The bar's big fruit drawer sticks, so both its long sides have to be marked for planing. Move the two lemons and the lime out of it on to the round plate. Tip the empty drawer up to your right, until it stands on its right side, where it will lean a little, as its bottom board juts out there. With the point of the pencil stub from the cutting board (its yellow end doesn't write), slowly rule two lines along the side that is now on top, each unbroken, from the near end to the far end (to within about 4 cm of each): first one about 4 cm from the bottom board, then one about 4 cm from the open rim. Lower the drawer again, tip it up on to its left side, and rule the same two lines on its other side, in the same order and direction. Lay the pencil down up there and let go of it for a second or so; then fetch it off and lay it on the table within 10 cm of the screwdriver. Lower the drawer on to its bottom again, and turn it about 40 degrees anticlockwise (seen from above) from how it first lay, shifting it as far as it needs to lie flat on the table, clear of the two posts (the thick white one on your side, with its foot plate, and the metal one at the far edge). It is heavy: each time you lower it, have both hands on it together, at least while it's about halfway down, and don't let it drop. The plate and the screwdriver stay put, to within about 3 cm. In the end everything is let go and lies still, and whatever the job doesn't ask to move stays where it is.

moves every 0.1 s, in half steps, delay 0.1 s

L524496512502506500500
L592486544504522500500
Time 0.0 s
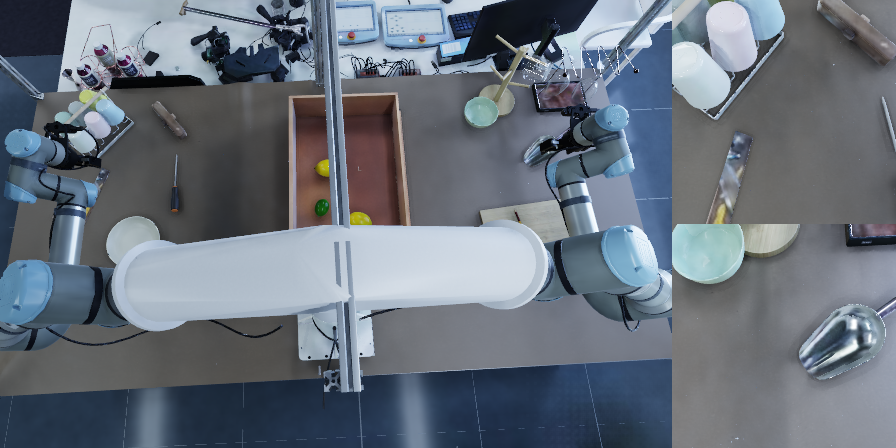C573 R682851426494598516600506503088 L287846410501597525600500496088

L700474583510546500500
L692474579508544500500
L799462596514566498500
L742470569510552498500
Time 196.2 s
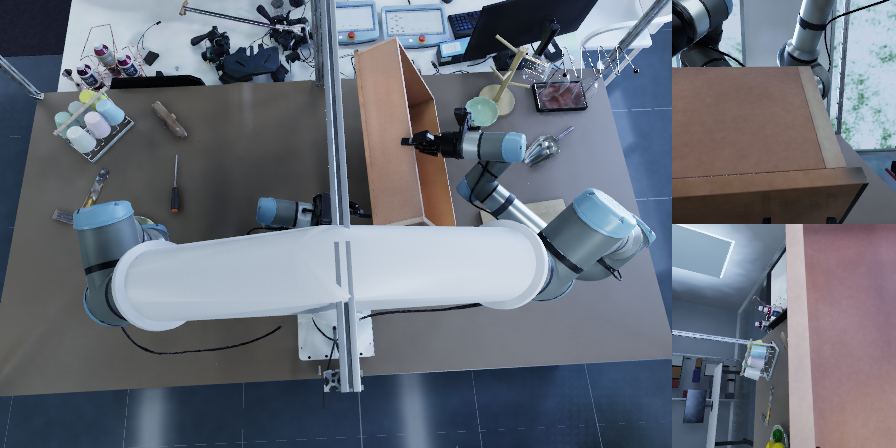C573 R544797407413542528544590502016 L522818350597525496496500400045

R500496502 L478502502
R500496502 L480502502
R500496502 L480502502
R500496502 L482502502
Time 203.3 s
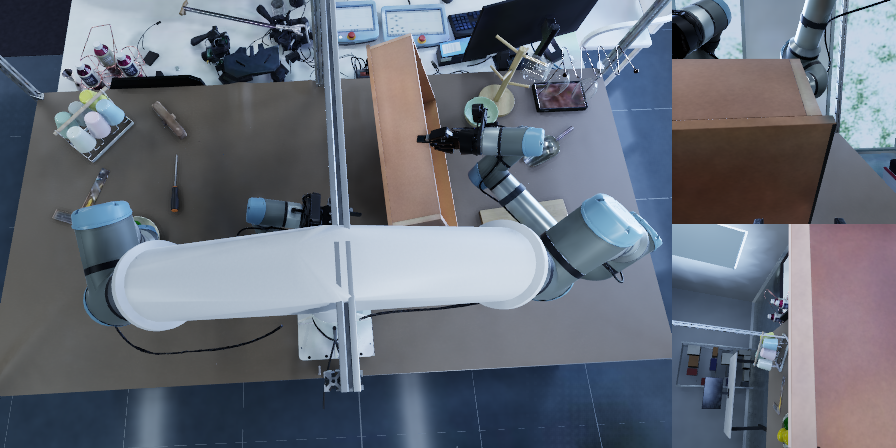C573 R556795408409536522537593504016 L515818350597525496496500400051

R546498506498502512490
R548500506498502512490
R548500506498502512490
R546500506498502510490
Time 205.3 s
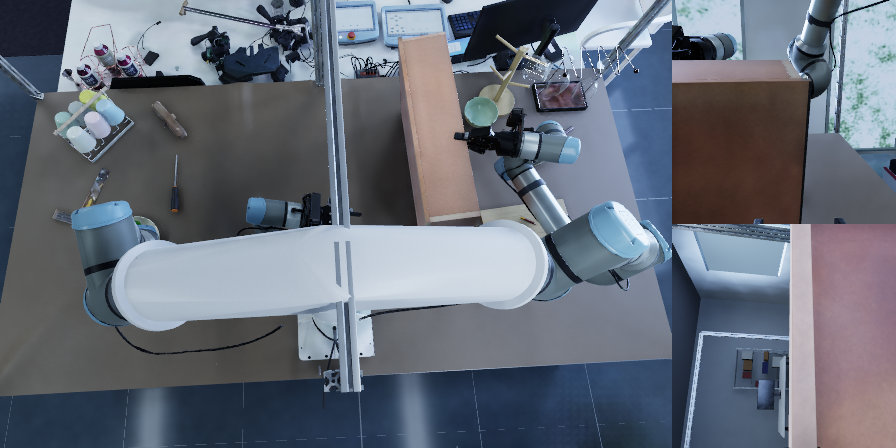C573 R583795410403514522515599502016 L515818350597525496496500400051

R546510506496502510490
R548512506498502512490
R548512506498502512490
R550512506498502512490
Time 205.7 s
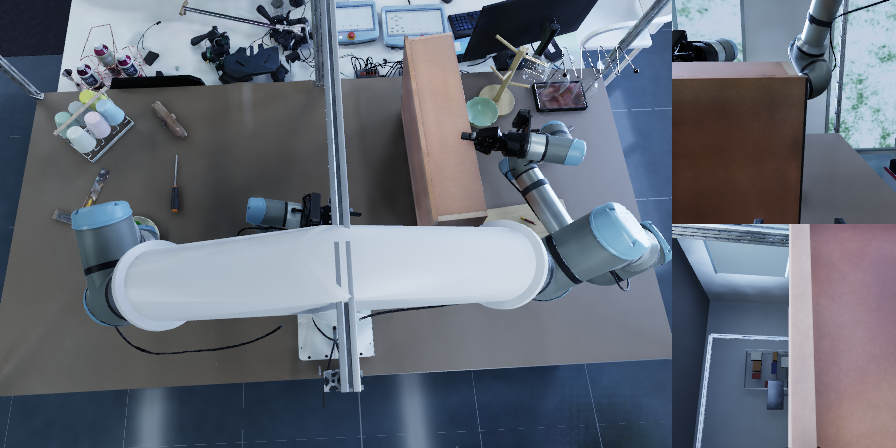C573 R589796411403509522509600502016 L515818350597525496496500400051

R546512504496500512490
R546512504496500512490
R546512504496500512490
R538512504498500510490
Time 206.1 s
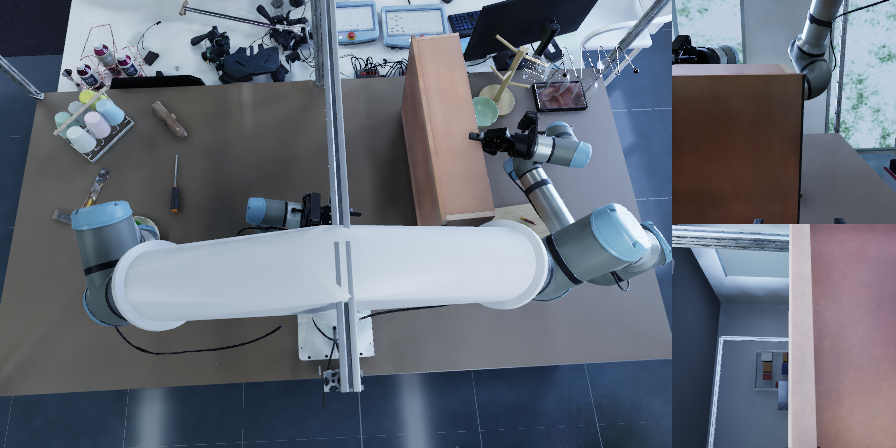C573 R594797411403505522505600501016 L515818350597525496496500400051

R540512504498500510490
R542512504498502510490
R536512504498502510490
R538512504498502510490
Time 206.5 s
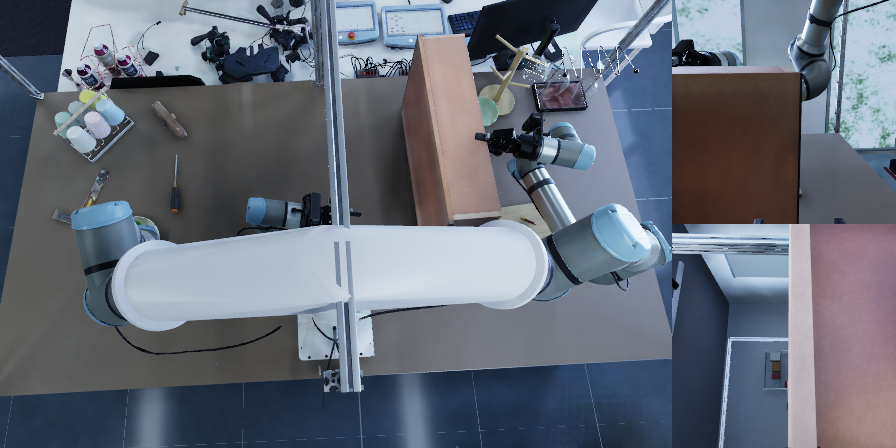C573 R599798412402501522501600501016 L515818350597525496496500400051

R538512504498500510490
R542514504498500512490
R544514504496500512490
R546516504496500512490
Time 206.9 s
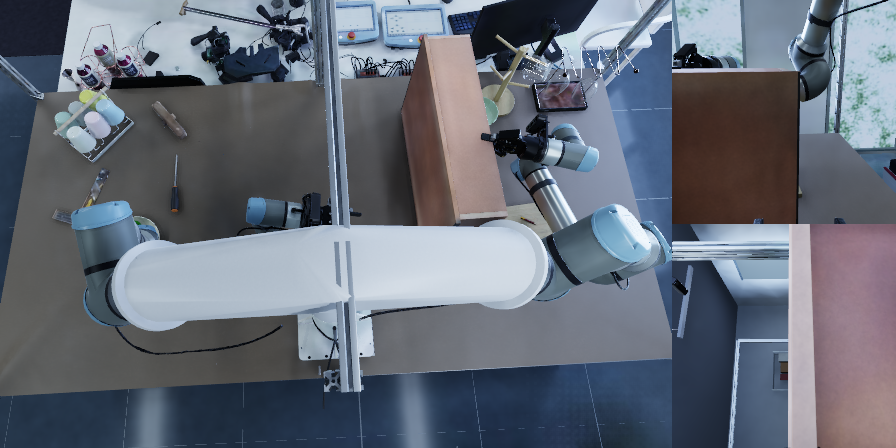C573 R604799412403497522497600500016 L515818350597525496496500400051

R546516504496500512490
R544516504498500512490
R542516504498500512490
R538516504498502512490
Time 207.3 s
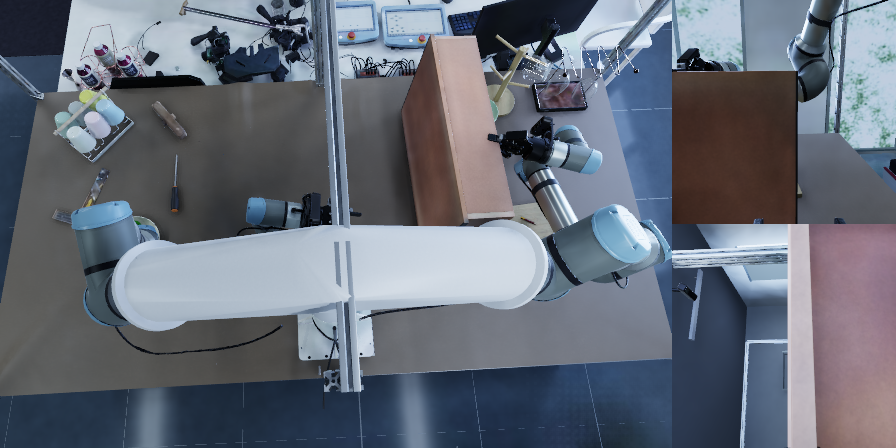C573 R610801413403492522491600499016 L515818350597525496496500400051

R532514504498502510490
R528512504498502508490
R526512502498500508490
R524510502498500508490
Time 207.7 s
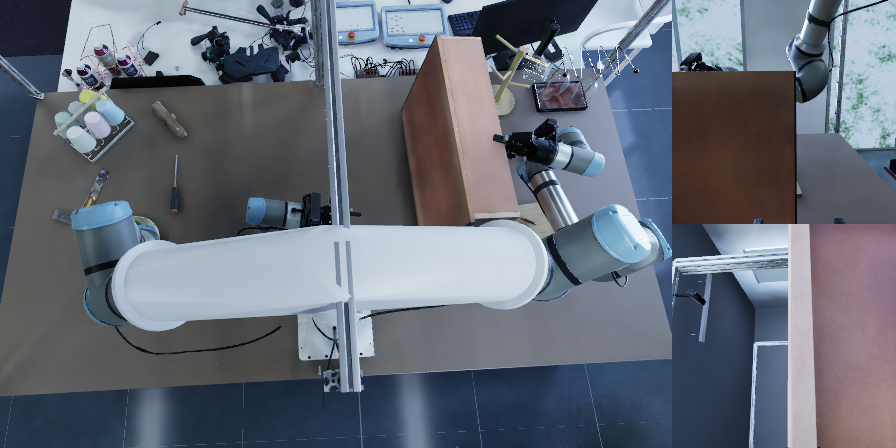C573 R613803413403488522488599499016 L515818350597525496496500400051

R522510502498500508490
R520510502498500506490
R518508502498500506490
R516508502498500506490
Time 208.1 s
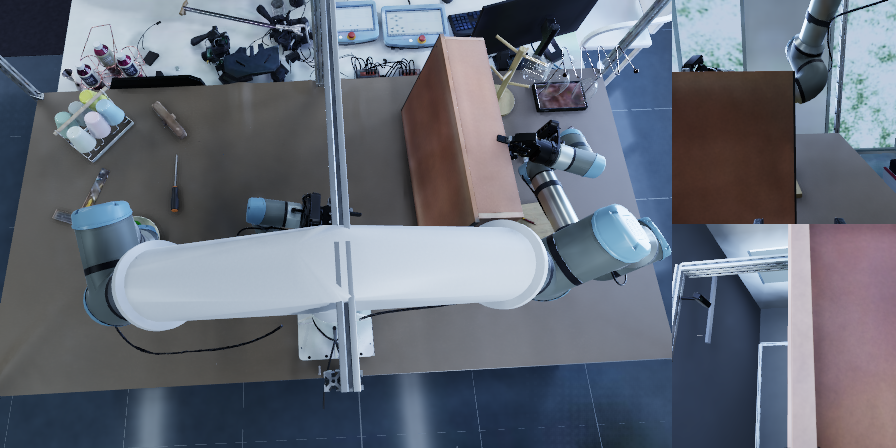C573 R616804413404486522485599499016 L515818350597525496496500400051

R514508502
R514506502
R512506502498500504490
R510504502
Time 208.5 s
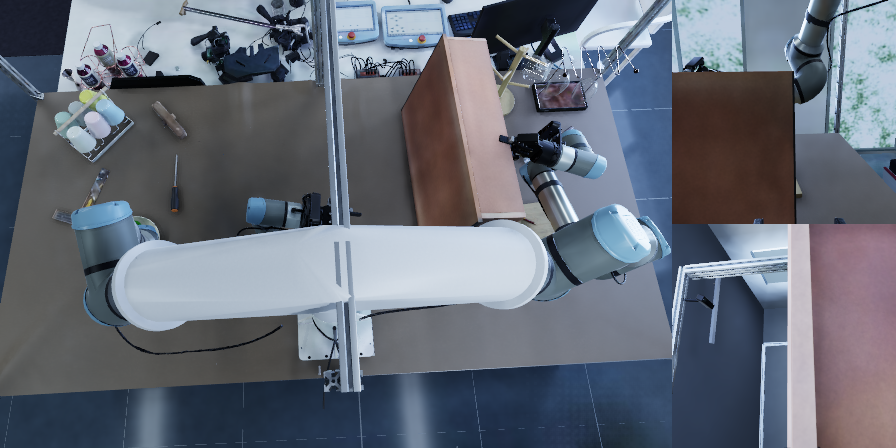C573 R618805414404484522484599499016 L515818350597525496496500400051

R508504502
R508504502498500504490
R508504502
R508504502
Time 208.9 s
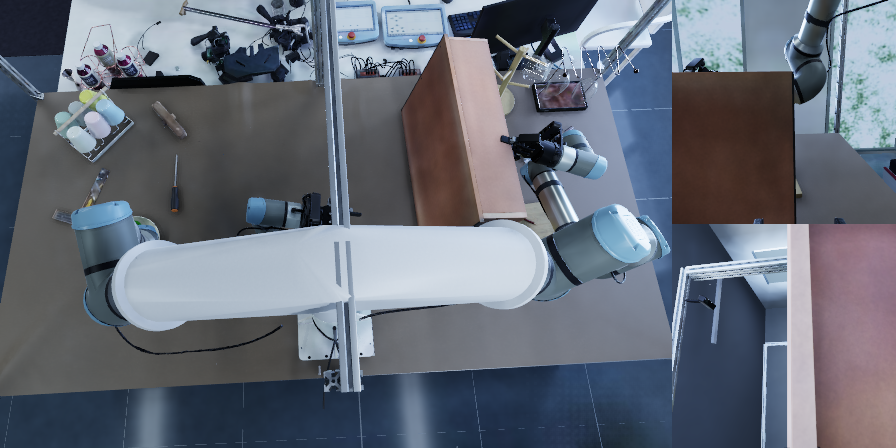C573 R619805414404484522483599499016 L515818350597525496496500400051

R506504502
R506504502498500504490
R506504502
R506504502
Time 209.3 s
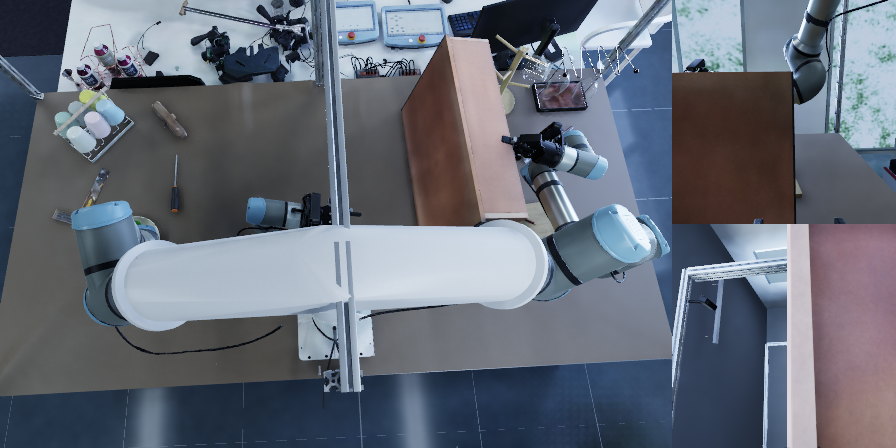C573 R620806414404483522482598498016 L515818350597525496496500400051

R506504502498502504490
R506504502
R506504502
R506504502500500504490
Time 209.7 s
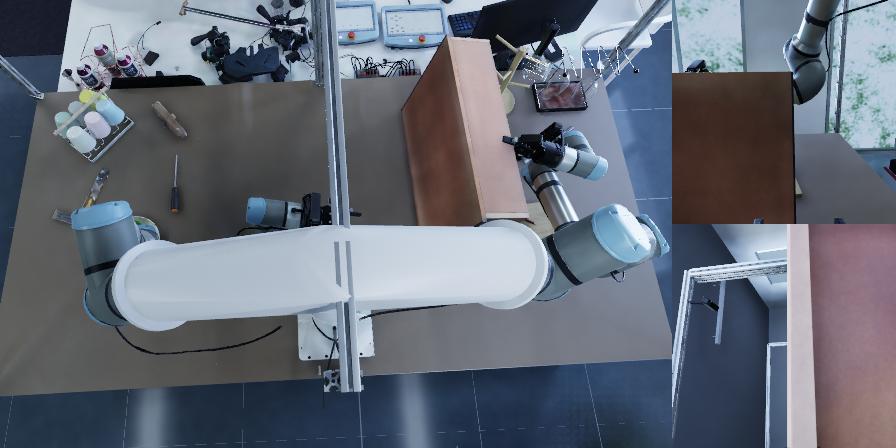C573 R621806414404482522481598498016 L515818350597525496496500400051

R504502502
R504502500
hold
hold
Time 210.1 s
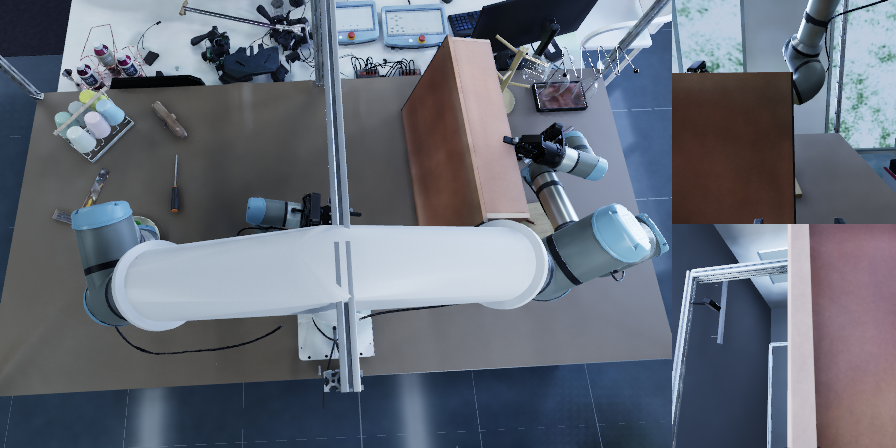C573 R622806414404481522480598499016 L515818350597525496496500400051

hold
R500500502498502502532
R500500502498502502532
R500500502498502500532
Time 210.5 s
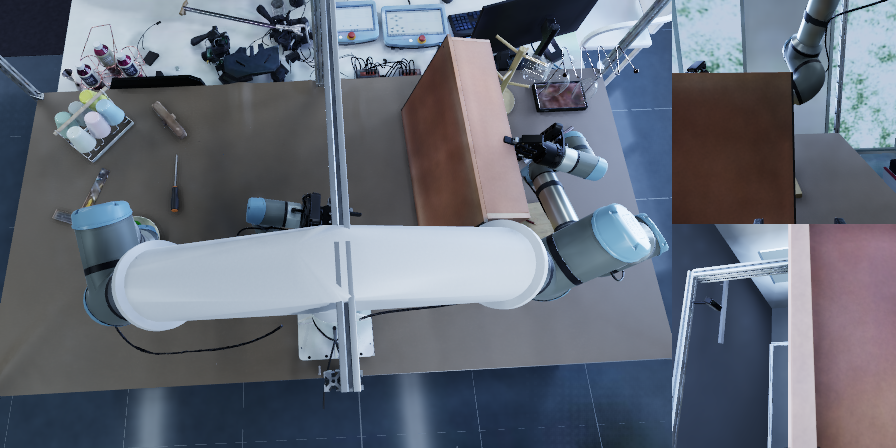C573 R622806414404480522480598499016 L515818350597525496496500400051

R500500502498502500532
R498504498498500498524
R500504496500500498509
R500504496
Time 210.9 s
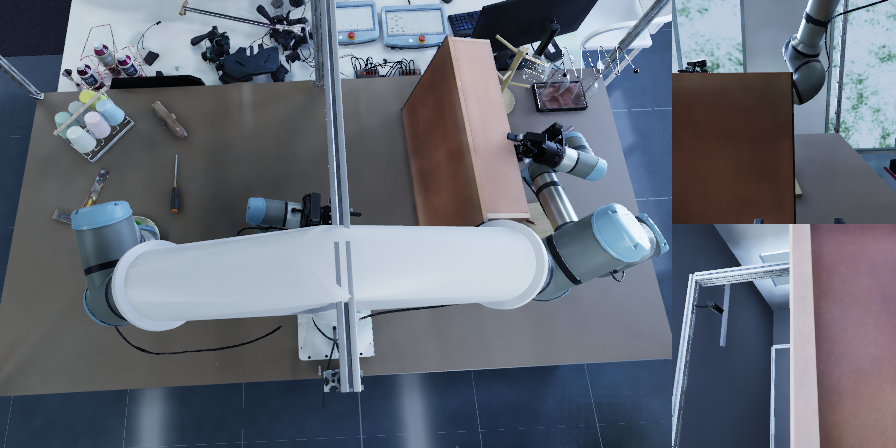C573 R622806414405480523479598498048 L515818350597525496496500400051

hold
hold
hold
hold
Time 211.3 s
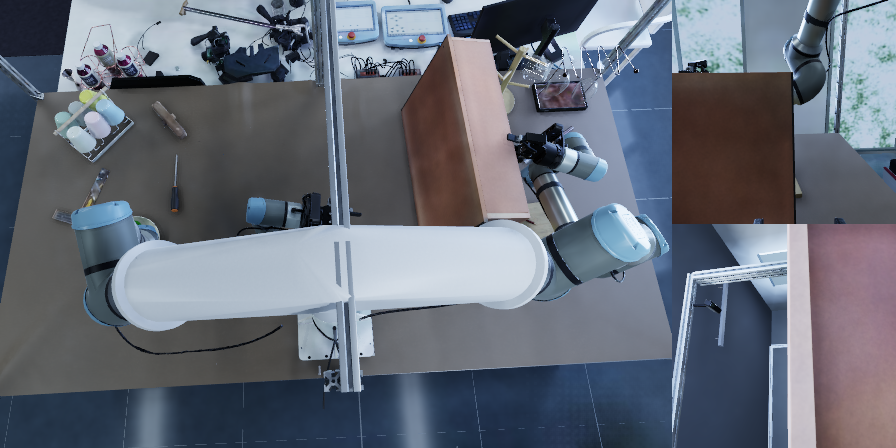C573 R622806414405481523480598498048 L515818350597525496496500400051

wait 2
R508500500
R516502498
R524504496
R526504496
R528504496
R526504496
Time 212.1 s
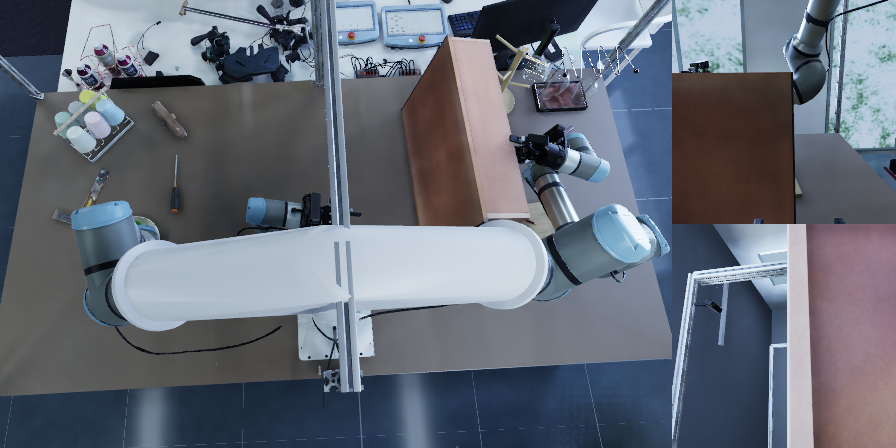C573 R624807413405481523480598498048 L515818350597525496496500400051

R522504496
R520502496
R518502498
R518502498
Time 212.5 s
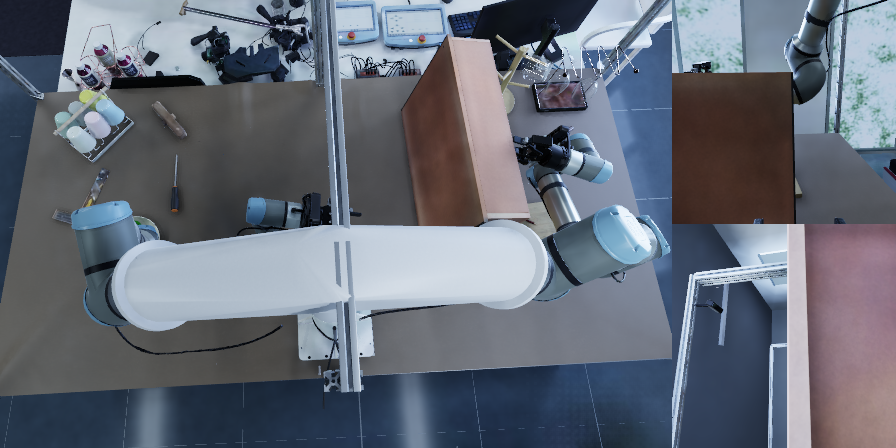C573 R627808413405481523480598498048 L515818350597525496496500400051

R516502498
R514502498
R514502498
R512500498
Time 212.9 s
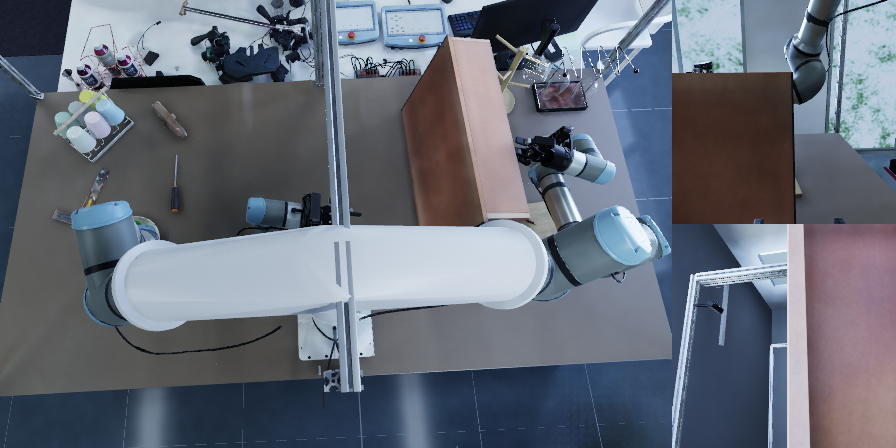C573 R629808412405481523480598498048 L515818350597525496496500400051

R512500500
R510500500
R510500500
R508500500
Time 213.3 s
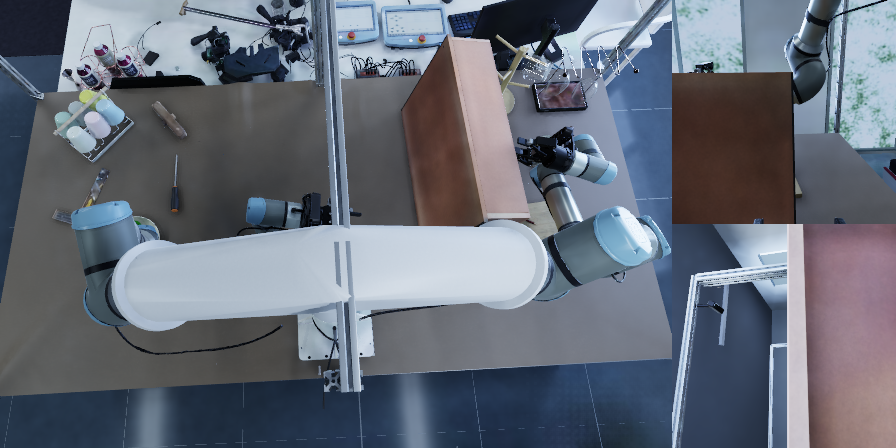C573 R630808412405481523480598498048 L515818350597525496496500400051

R508500500
R508500500
R508500500
R508500500
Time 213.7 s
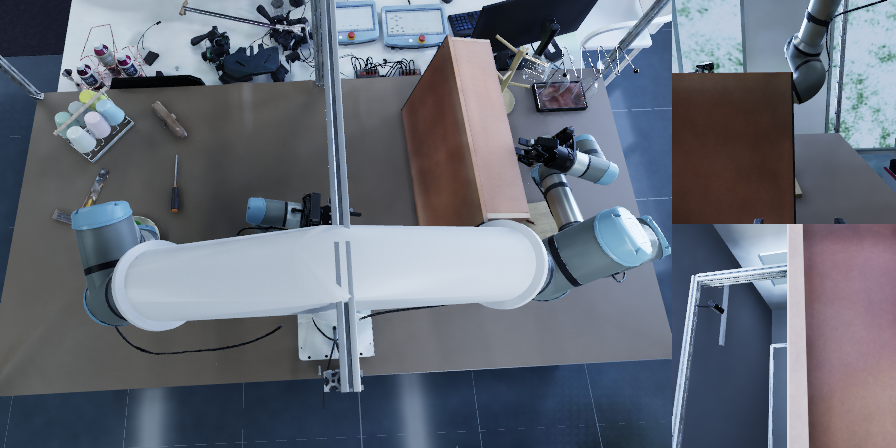C573 R631808412405481523480598498048 L515818350597525496496500400051

R508500500
R508500500
R508500500
R508500500
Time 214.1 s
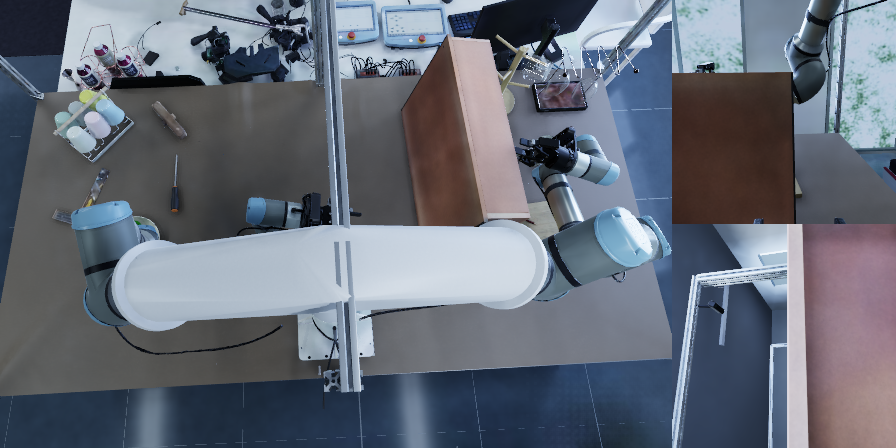C573 R632809411405481523480598498048 L515818350597525496496500400051

R506500500
hold
hold
hold
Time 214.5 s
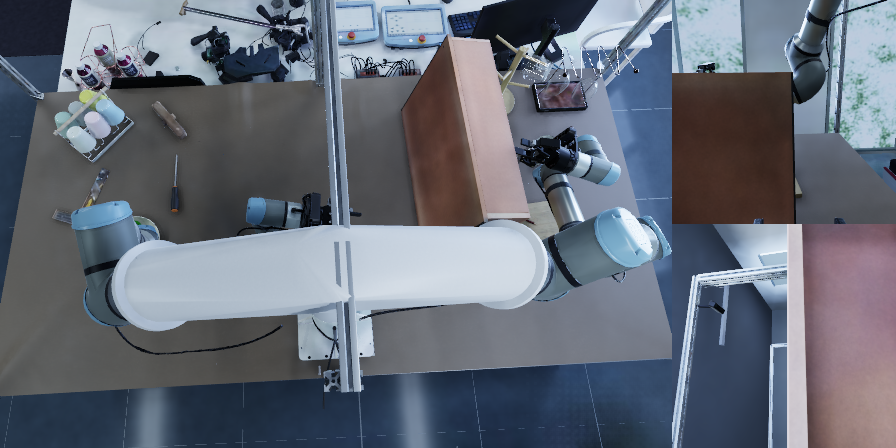C573 R633809411405481523480598498048 L515818350597525496496500400051

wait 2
L536494502
L616478505500496500500
L694456505500492500500
L714446501500490498500
L672454499500492498500
L614466497
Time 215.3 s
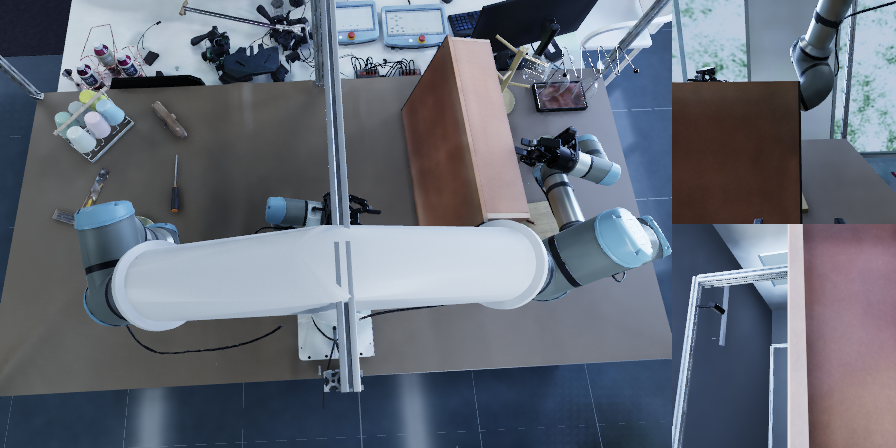C573 R633809411405481523480598498048 L533814351597525498498500400051

L564480496
L532490496
L516496496
L508498498
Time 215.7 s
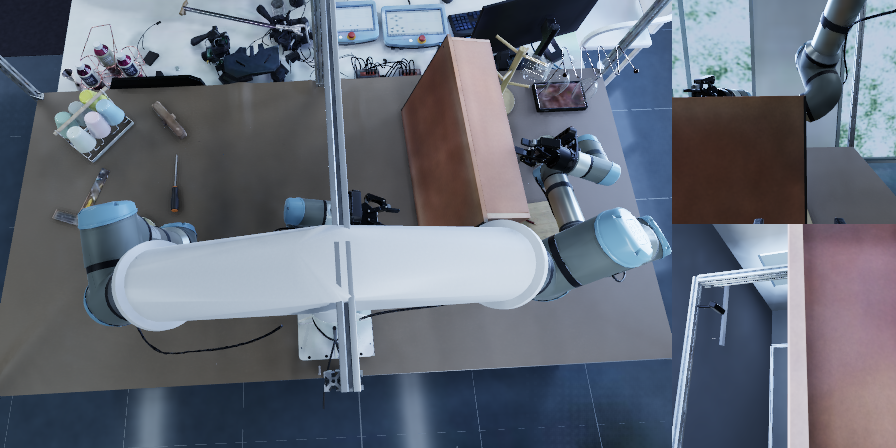C573 R633809411405481523480598498048 L543811351597524500500500400051

L504500498
hold
hold
hold
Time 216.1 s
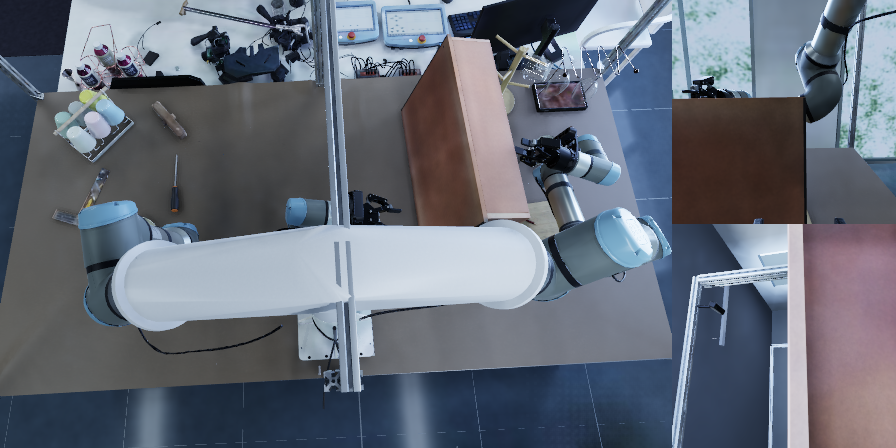C573 R633809411405481523480598498048 L544811350597524500500500400051

hold
R524496490504504502500
R572488470512510502500
R596484459516514504500
R588486464514512502500
R564490472510510502500
R538494484506506500500
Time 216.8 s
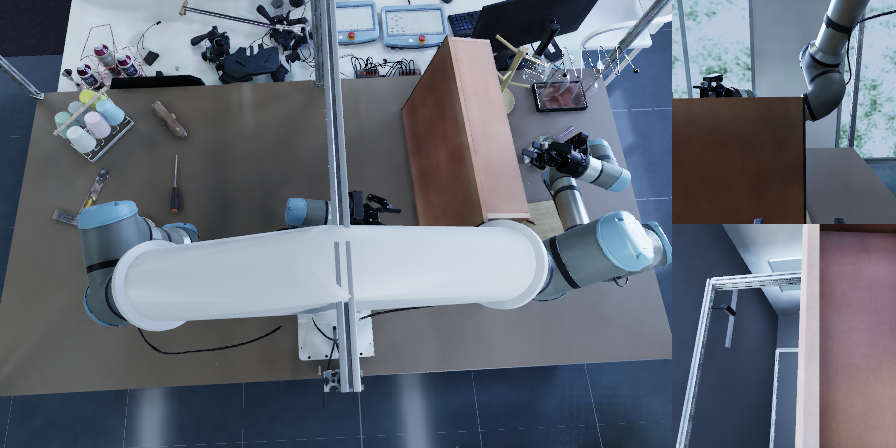C573 R642807407406478526479598505048 L544811350597524500500500400051

R520498492
R510500496
R506500498
R504500498
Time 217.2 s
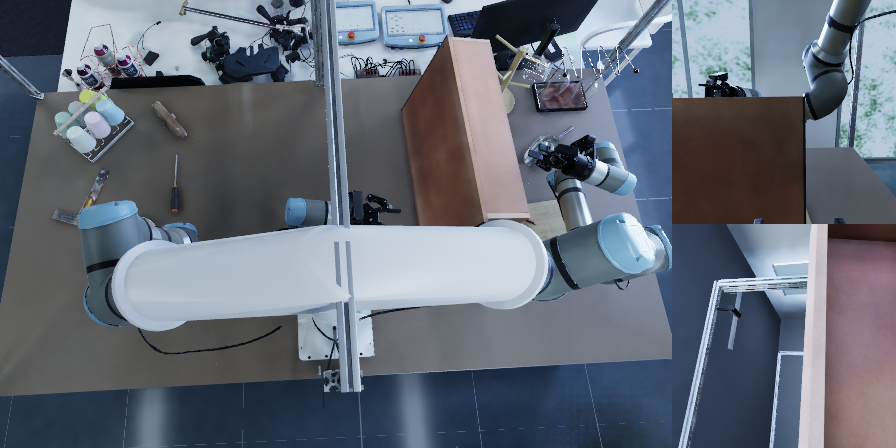C573 R645807406406478527479597506048 L544811350597524500500500400051

hold
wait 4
R478504510496496500500
R440512526488488498500
R418516534482484498500
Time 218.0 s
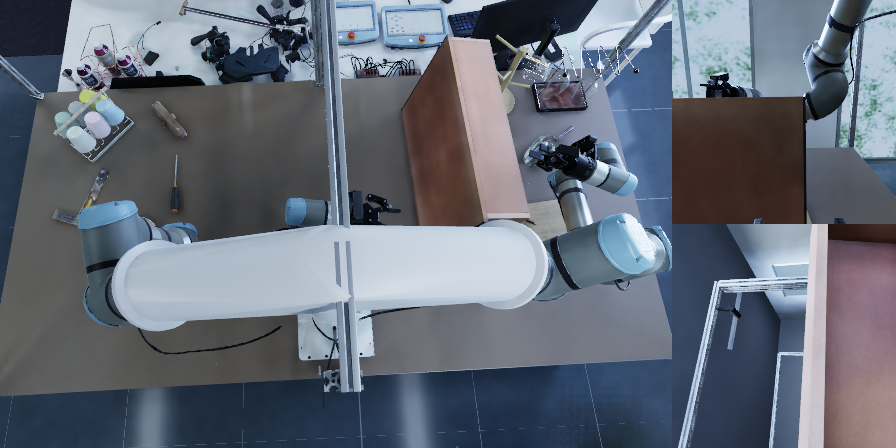C573 R645807406406478527479598506048 L544811350597524500500500400051

R426514532484486498500
R446510522490490498500
R466506514494494500500
R482502508
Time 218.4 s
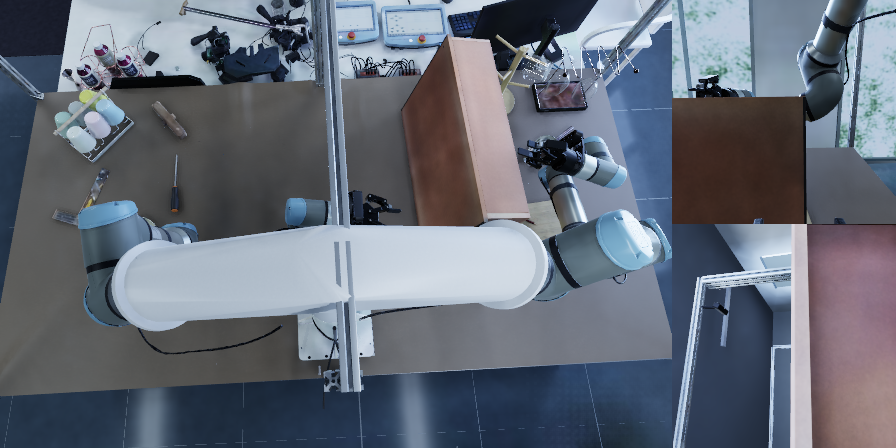C573 R637809410405480523480598499048 L544811350597524500500500400051

R490500504
R494500502
R496500502
hold
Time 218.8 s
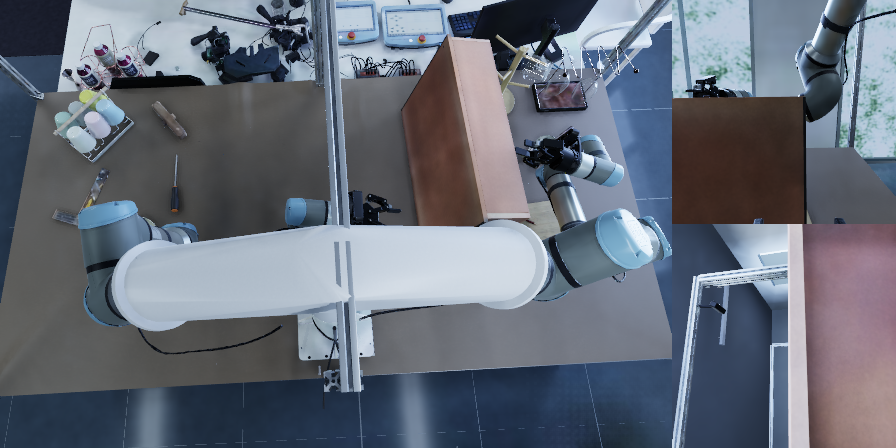C573 R635809410405481522480598498048 L544811350597524500500500400051

hold
hold
hold
hold
R490498502 L500500500500500500460
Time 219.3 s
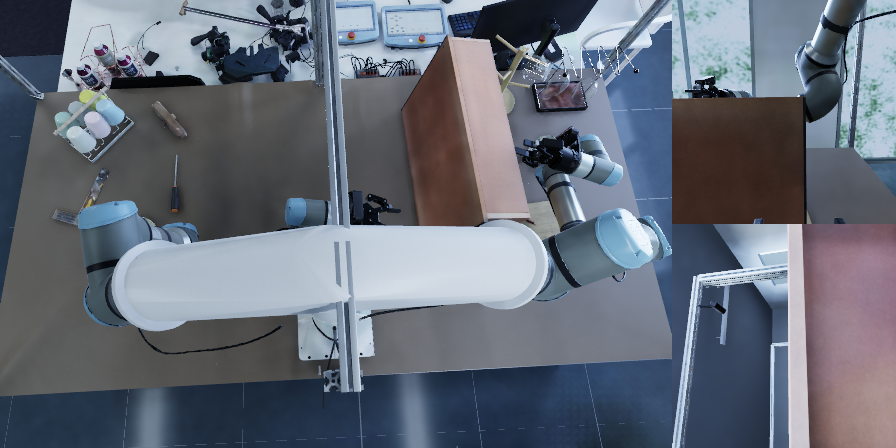C573 R635809411405480522479598498048 L544811350597524500500500400051

R478496504 L500500500500500500460
R474496506 L500500500500500500460
R468494506
R464494508 L500500500500500500463
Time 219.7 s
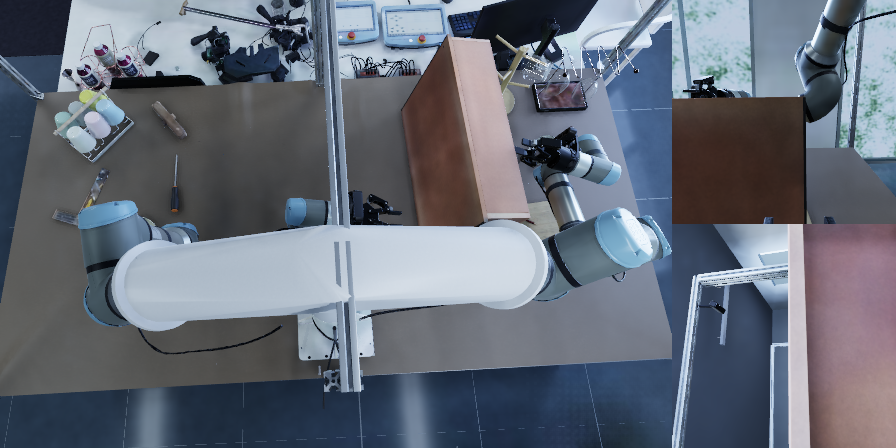C573 R632808411405480522479598498048 L544811350597524500500500400023

R460492508 L500500500500500500477
R456492508 L500500500500500500490
R460492508 L500500500500500500490
R460492508
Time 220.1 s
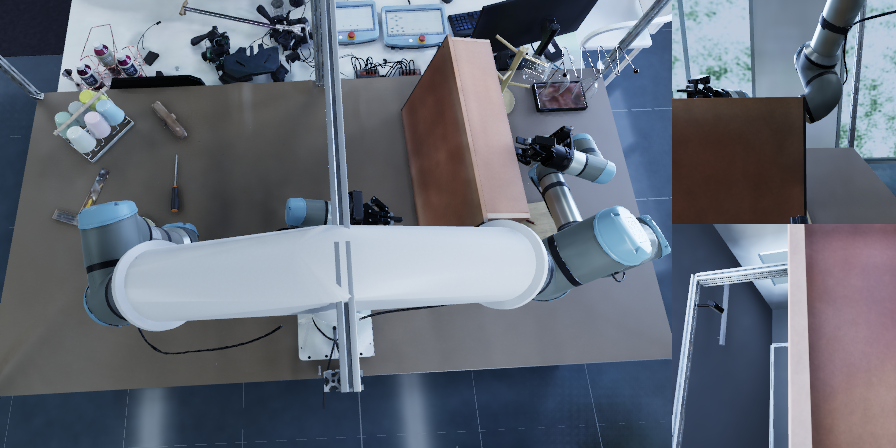C573 R628807412405480522479598498048 L544811350597524500500500400001

R458492508
R464492506
R474494504
R484496502
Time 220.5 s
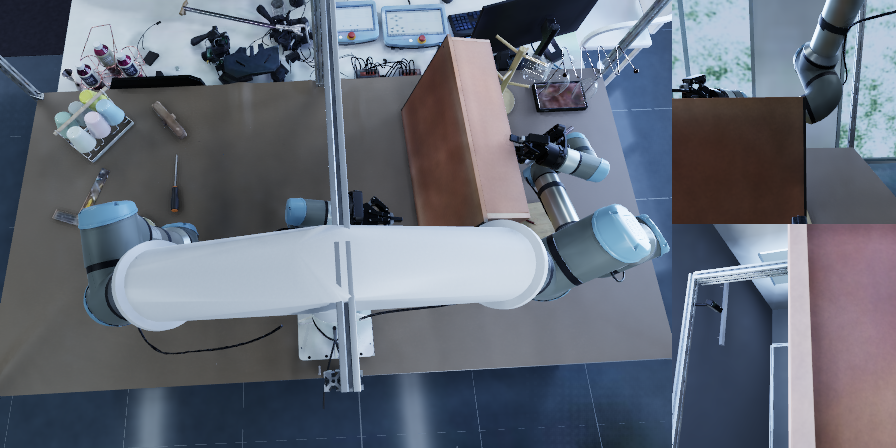C573 R623806413405480522479598498048 L544811350597524500500500400000

R492498500500500500460
R496500500500500500460
R498500500500500500460
hold
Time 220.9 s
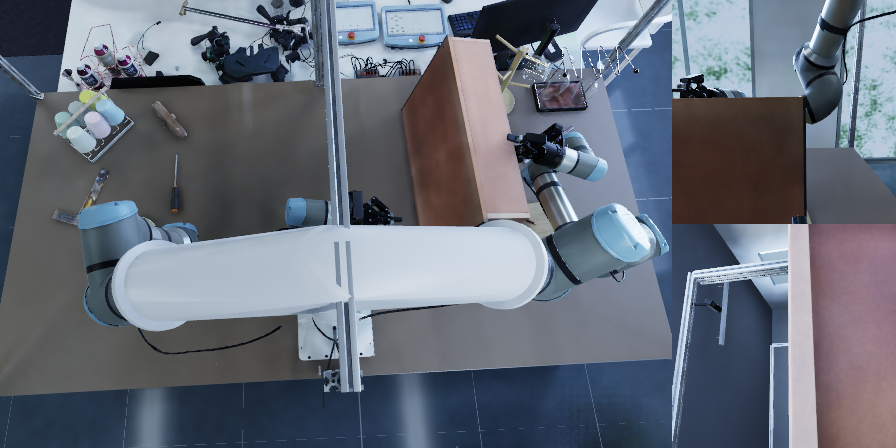C573 R622806414405480522479598498042 L544811350597524500500500400000

R500500500500500500465
R500500498500500500480
R502500498500500500484
R500500498500500500484
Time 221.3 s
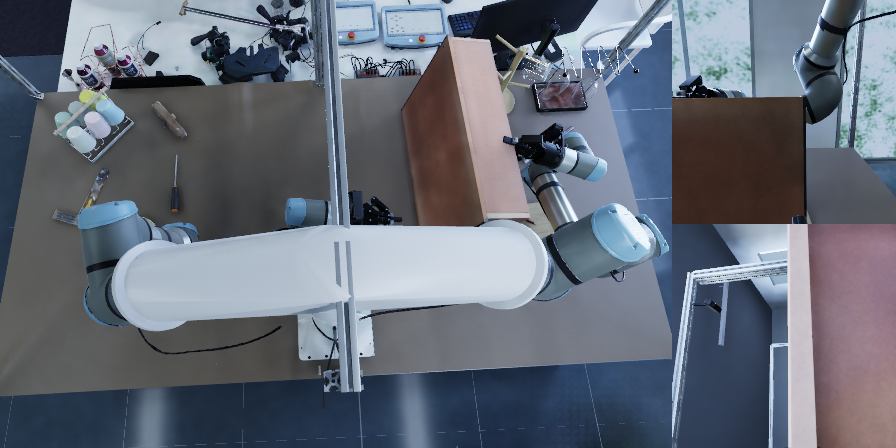C573 R622806414405480523479598498016 L544811350597524500500500400000

R500500500500500500484
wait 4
R496498498500500498490
R490498498
R478492498500500494490
R468488496502500490490
R462486496502500488490
R458484496502500486490
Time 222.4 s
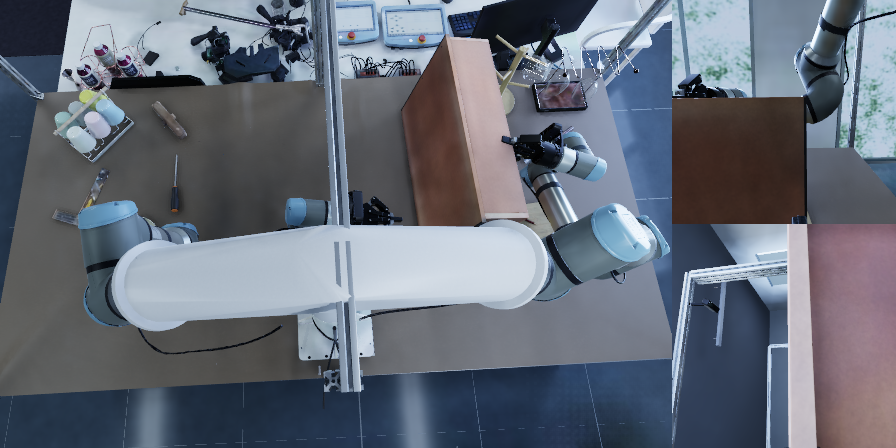C573 R620805414404482523481598498016 L544811350597524500500500400000

R456484496502498486490
R454486494500498486490
R454486494500498486490
R452486494500500486490
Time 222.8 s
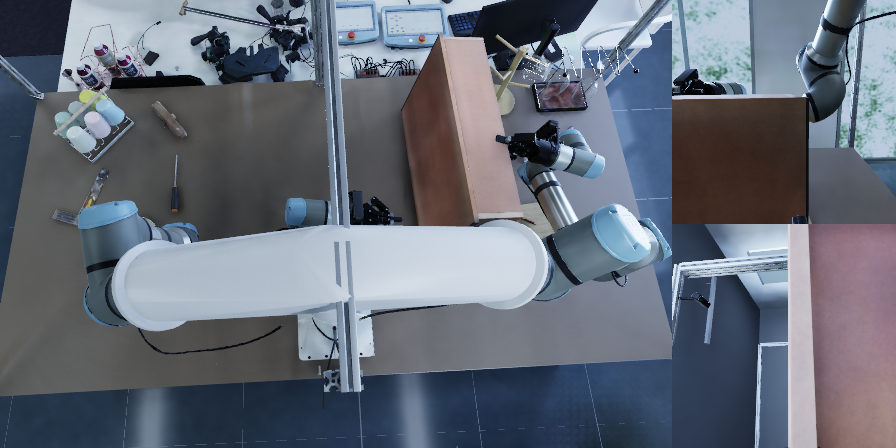C573 R614803413403487523486599499016 L544811350597524500500500400000

R452486494500500486490
R460490496500500488490
R460490496502500490490
R460492496502500490490
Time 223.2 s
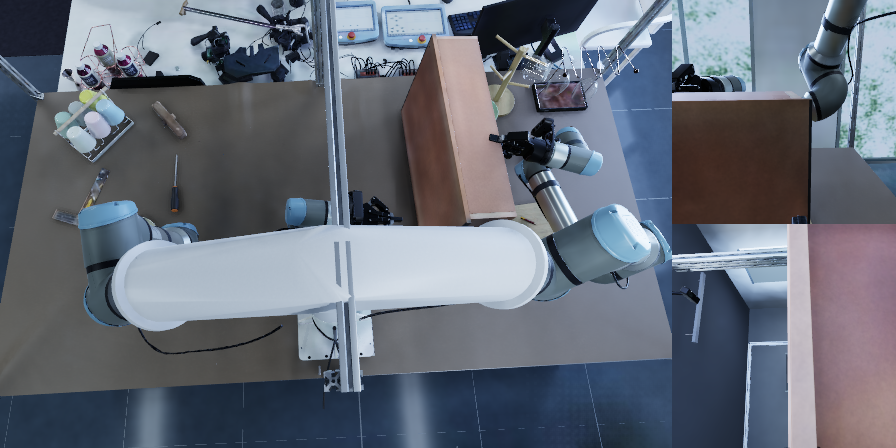C573 R609801413403492523492600499016 L544811350597524500500500400000

R458490496502500488490
R454490496500500488490
R454492496500498486490
R452492494500498486490
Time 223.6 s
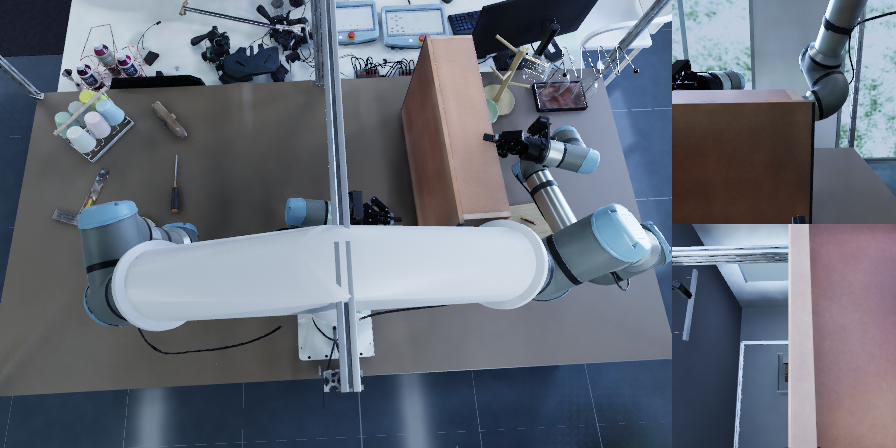C573 R604800412403496523496600500016 L544811350597524500500500400000

R460494496500500488490
R460494496500500488490
R460494496500500488490 L500500498
R456494496500500488490
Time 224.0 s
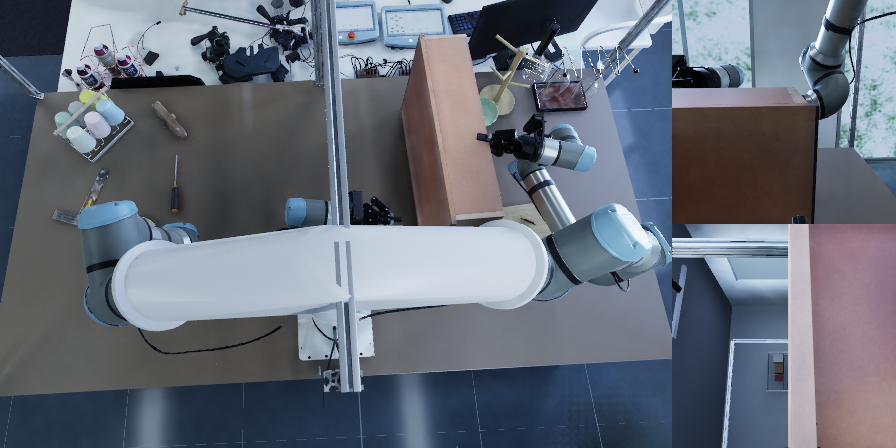C573 R599798412403501523501600500016 L544811350597524500500500400000

R458494496500500488490
R456494496500500488490 L500500496
R454496496500500488490
R452496496500500488490
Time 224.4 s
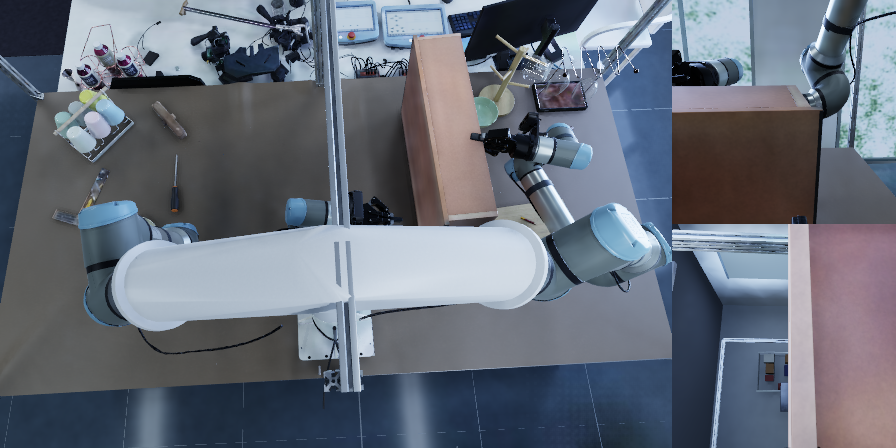C573 R594797411403505523505600501016 L544811350597524500500500400000

R452496496500500486490 L500500498
R452496494500498486490
R452498496500498486490 L500502498
R456498496500500488490
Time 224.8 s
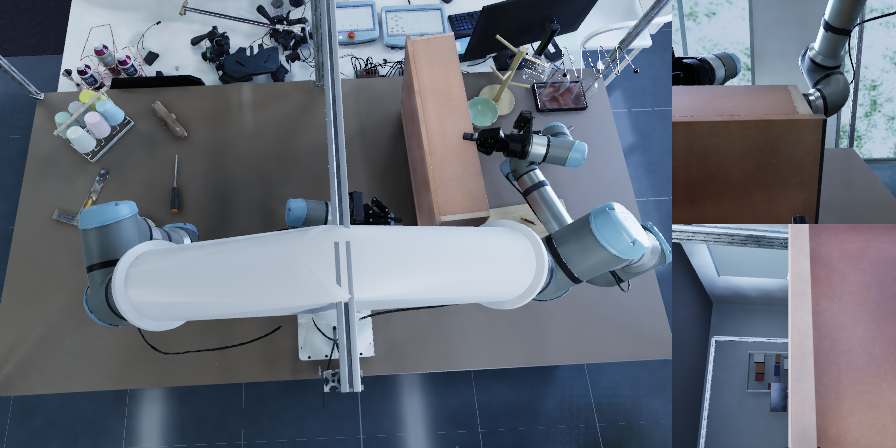C573 R588796411403509523510599501016 L544811350597524500500500400000

R454498496500500488490 L504502500
R452500496500500488490 L508500500
R452500496500500486490 L512500500
R452500496500500486490 L514498502
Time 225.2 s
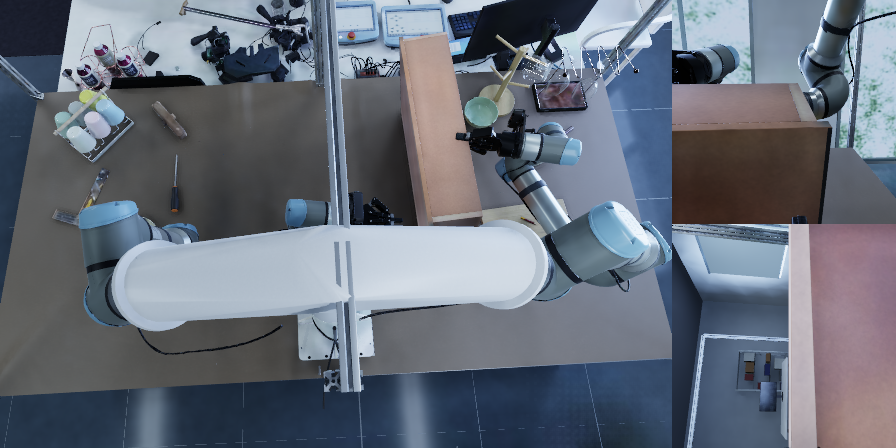C573 R582795410404514523515599502016 L544811350597524500500500400000

R452502496500500486490 L518498502
R452502496500500486490 L518496502
R450502496500500486490 L518498502
R458502496500498488490 L516498502
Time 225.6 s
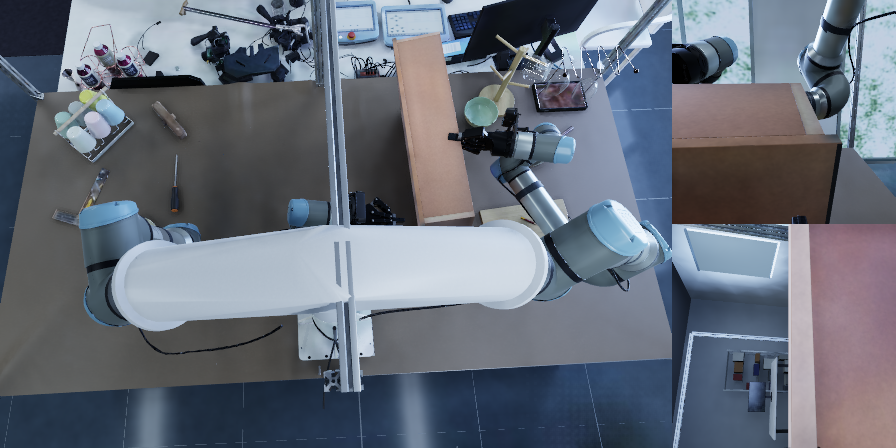C573 R577795410405519523520598502016 L546811350597524500500500400000

R458504496500498488490 L504500500
R458504496500498488490 L492504500
R454504496500500488490 L482506498
R452506496500500488490 L474510498
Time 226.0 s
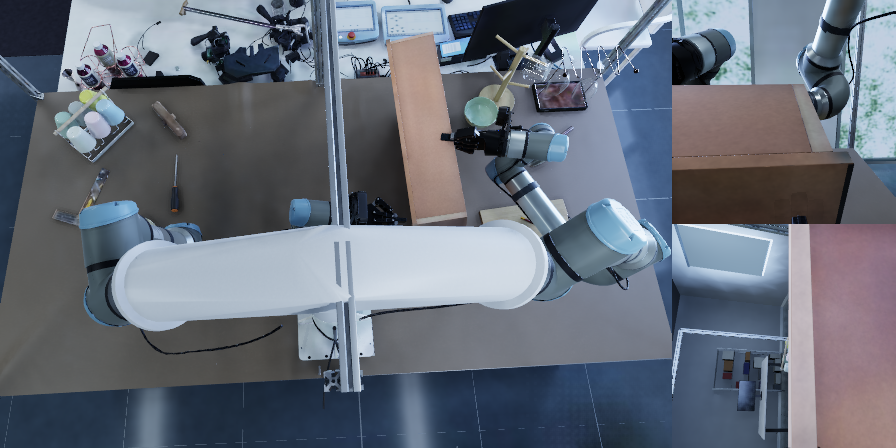C573 R571794409406524523525597503016 L546811350597524500500500400000

R452506496500500486490 L470510498
R450506496500500486490 L468510498
R454506496498500488490 L470510498
R454508496498500488490 L468510500
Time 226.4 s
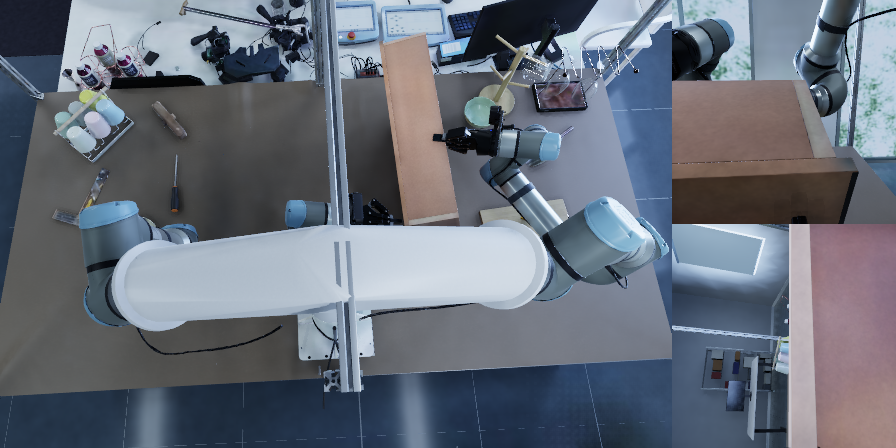C573 R566794409407528523529596503016 L543812349597524500500500400000

R454508496498500488490 L468512500
R454510496500500488490 L466512500
R452510496500500486490 L466514500
R452510496500500486490 L464514500
